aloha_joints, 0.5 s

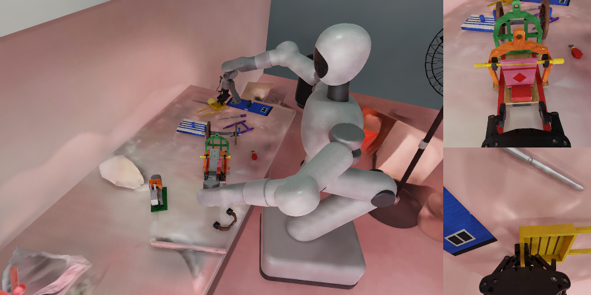R joints 96 54 -129 -51 -16 -39 44, 514 -542 52, 18 -18 -97, 71 71 0, 5. L joints -84 46 117 -68 -70 -15 -55, 476 121 91, 6 -86 -51, -100 -7 0, 55. Camera 349 975 1016, 8 -74 -66, -99 -11 0
[-1.470, 0.799, 2.037, -1.195, -1.220, -0.262, -0.959, 0.78, 1.681, 0.939, -2.249, -0.884, -0.283, -0.684, 0.776, 0.07]

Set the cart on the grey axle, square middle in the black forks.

[-1.470, 0.799, 2.037, -1.195, -1.220, -0.262, -0.959, 0.78, 1.807, 1.071, -2.182, -1.074, -0.639, -0.922, 0.604, 0.00]
